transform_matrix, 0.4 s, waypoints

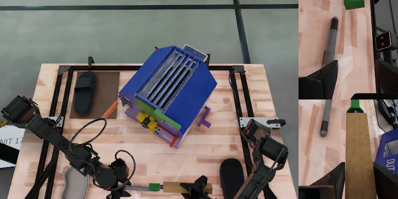R -239 -124 99, 53 68 -50, 70 -2 71, 28. L -243 87 88, -35 -65 -67, -87 -4 49, 44. Camera -299 -2 1020, 43 1 -90, 1 -100 -1
right matrix: -0.477 0.702 0.528 -0.239 0.731 -0.017 0.683 -0.124 0.488 0.712 -0.505 0.099; gripper: 0.028
left matrix: 0.342 -0.872 -0.350 -0.243 -0.758 -0.036 -0.651 0.087 0.555 0.488 -0.674 0.088; gripper: 0.044

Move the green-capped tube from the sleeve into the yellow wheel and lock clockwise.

right matrix: -0.478 0.703 0.528 -0.239 0.731 -0.016 0.682 -0.125 0.488 0.711 -0.506 0.099; gripper: 0.012
left matrix: 0.470 -0.712 -0.521 -0.218 -0.719 0.033 -0.694 0.013 0.512 0.701 -0.496 0.110; gripper: 0.045
